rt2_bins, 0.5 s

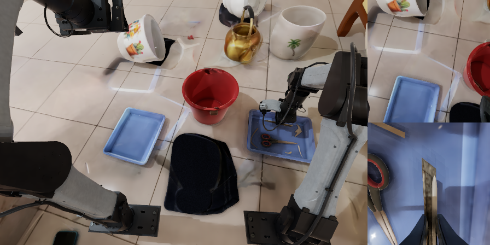R 399 -332 54, -4 1 -100, 96 -27 -4, 10. L 401 236 495, 65 0 -76, 0 -100 0, 98. Camera -3 0 712, 51 11 -85, 6 -99 -9

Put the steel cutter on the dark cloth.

0 128 128 128 128 129 128 255 128 128 128 128 128 128 0
